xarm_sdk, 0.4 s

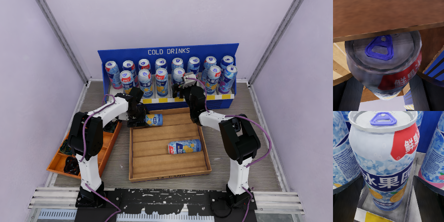R 542 -73 200, 93 37 1, 37 -93 1, 79. L 394 112 61, 14 -14 -98, 99 6 14, 65. Camera -95 -21 892, 56 2 -83, 1 -100 -2
right.set_servo_cartesian([541.7, -72.9, 199.9, 27.2, -89.1, 174.9])
right.set_gripper_position(744)
left.set_servo_cartesian([394.3, 111.5, 61.4, 172.2, 8.2, 92.3])
left.set_gripper_position(608)

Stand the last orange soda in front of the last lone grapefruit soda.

right.set_servo_cartesian([466.5, -84.9, 177.5, 133.8, -76.2, 73.5])
right.set_gripper_position(751)
left.set_servo_cartesian([419.7, 137.2, 180.7, 148.8, -11.0, 69.4])
left.set_gripper_position(225)
